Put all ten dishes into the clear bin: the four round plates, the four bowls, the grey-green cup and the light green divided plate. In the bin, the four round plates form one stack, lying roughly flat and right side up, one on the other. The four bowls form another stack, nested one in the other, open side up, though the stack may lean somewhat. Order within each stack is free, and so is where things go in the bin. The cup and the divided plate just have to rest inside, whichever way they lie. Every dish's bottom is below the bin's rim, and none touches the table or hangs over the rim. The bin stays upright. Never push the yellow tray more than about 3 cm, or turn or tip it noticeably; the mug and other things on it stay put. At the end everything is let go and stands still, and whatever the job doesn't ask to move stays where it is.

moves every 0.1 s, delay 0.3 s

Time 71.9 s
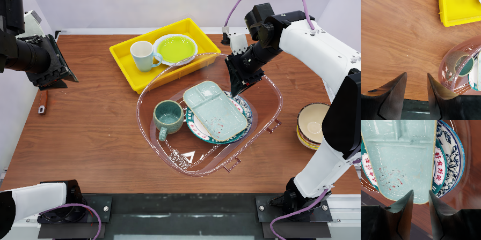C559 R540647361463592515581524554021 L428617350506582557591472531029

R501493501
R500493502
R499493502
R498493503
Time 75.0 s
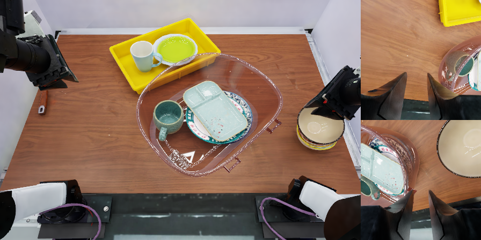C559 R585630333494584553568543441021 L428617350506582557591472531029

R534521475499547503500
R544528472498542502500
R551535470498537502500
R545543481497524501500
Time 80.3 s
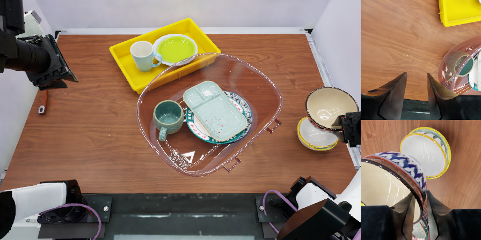C559 R602640325529585544506544411015 L428617350506582557591472531029

R503499501
R503499501
R502500501
R502500500
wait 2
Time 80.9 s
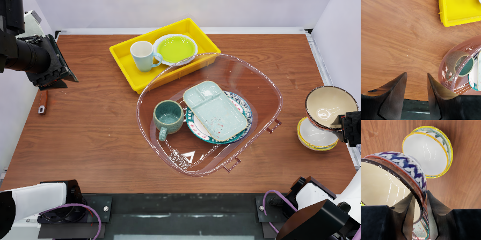C559 R602639325529584545506545411015 L428617350506582557591472531029

hold
hold
hold
R496482501
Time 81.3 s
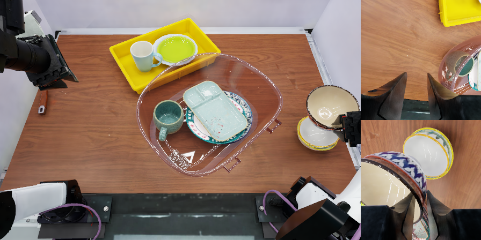C559 R602639325530584545506546411015 L428617350506582557591472531029

R493464503
R478444510498490502490
R463437514496482504490
R443452515492472508490
R430469512488467510490
R419493507485465511490
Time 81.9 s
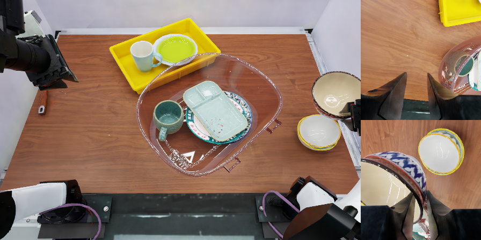C559 R600622331529580552515550415015 L428617350506582557591472531029

R413508505483464510490
R413525496483466509490
R416535489483468507490
R425543476484472506490
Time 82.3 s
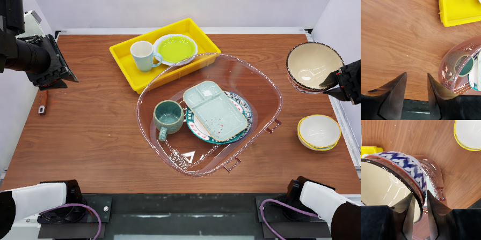C559 R577612339502584554545547424015 L428617350506582557591472531029

R429552468484473504490
R431555464485473503490
R431552463487472502490
R428546469489470501490
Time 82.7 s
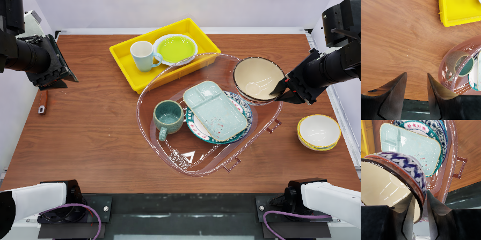C559 R551622335480590538568541439015 L428617350506582557591472531029

R426544474490469500490
R430548482493476500490
R437554486495484500490
R459554490497493500490
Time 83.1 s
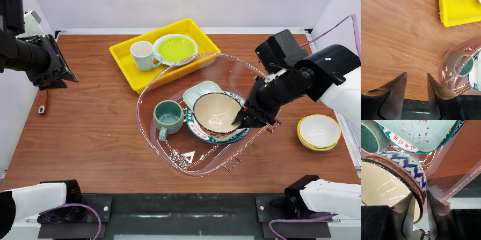C559 R528635325470593520585536461015 L428617350506582557591472531029

R476551494
R491535497
R498521498
R500511497
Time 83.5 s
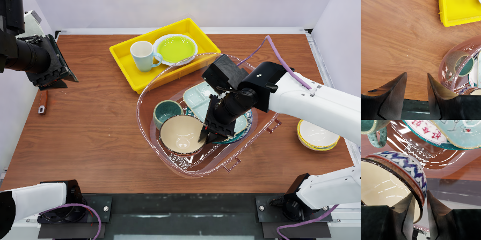C559 R511650321466593512590536473015 L428617350506582557591472531029

R503509495499500497490
R506510492498500496490
R507511492497500495490
R507509493498499495490
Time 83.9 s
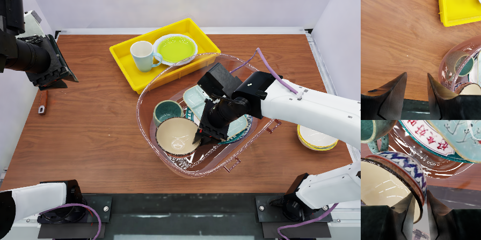C559 R509653323463592514588539472015 L428617350506582557591472531029

R505505495498499496490
R504503496499500497490
R504502497
R503501497
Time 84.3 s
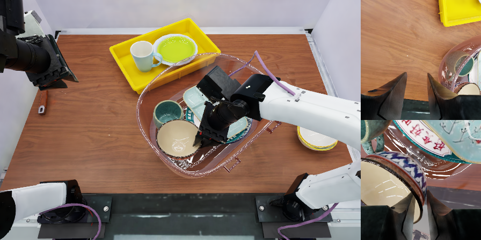C559 R510655322466593513589537472015 L428617350506582557591472531029

R503501498
R502500499
hold
hold
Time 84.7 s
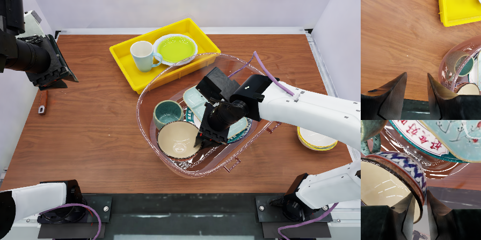C559 R511656321468594512589535472015 L428617350506582557591472531029

hold
hold
R501508500500500502490
R502517500500500503490
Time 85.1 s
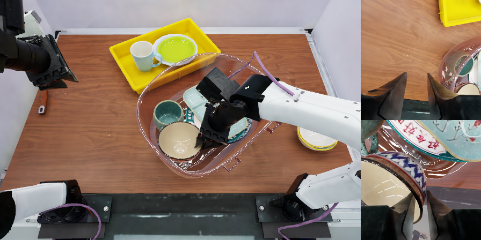C559 R511656321468594512590534472015 L428617350506582557591472531029

R504523502501500505490
R502521506502499507490
R500513515504499509490
R499505520505498510490
R499502519506498507490
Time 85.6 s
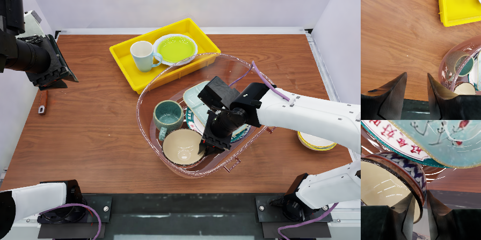C559 R515664318471595509590530470015 L428617350506582557591472531029

R499500515505498505490
R494501506505498503490
R490503499504498503490
R489508498504499503490
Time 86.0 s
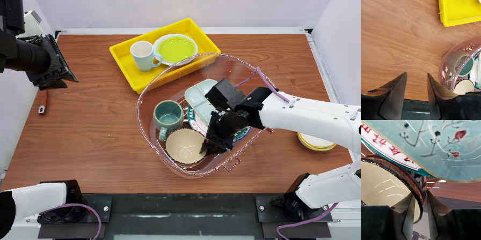C559 R515666321465593510588536470015 L428617350506582557591472531029

R490513497503499502490
R495511498
R499510499
R502509499500500498514
